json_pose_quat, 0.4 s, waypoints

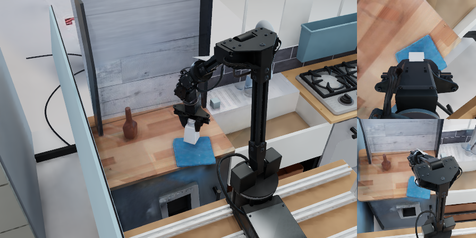R 259 42 222, 12 -12 -99, -69 -72 0, 27. Camera -426 306 896, 71 -23 -67, -32 -95 0
{"arm": {"position": [0.259, 0.042, 0.222], "rotation": [0.032, 0.924, -0.373, 0.077], "gripper": 0.027}}

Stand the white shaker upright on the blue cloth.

{"arm": {"position": [0.250, 0.043, 0.205], "rotation": [0.032, 0.918, -0.387, 0.081], "gripper": 0.000}}
